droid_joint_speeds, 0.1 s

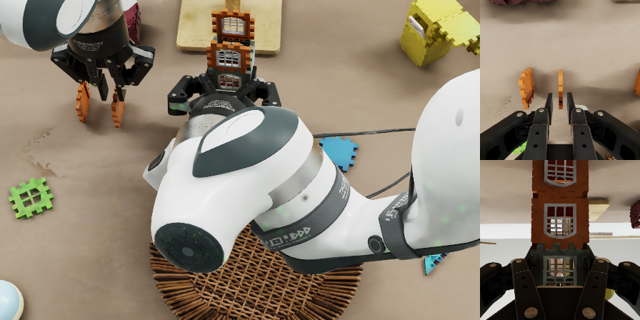R joints 6 25 45 -118 -107 120 -54, 567 35 112, 91 -7 -41, 7 100 0, 54. L joints -6 14 -16 -114 5 127 -20, 566 201 67, 0 0 -100, -4 -100 0, 22. Camera -7 2 867, 50 2 -86, 4 -100 0

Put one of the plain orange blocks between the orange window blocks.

[0.00, 0.00, 0.00, 0.00, 0.00, 0.00, 0.00, 0.83, 0.00, 0.03, 0.00, -0.01, 0.01, 0.04, -0.01, 0.75]
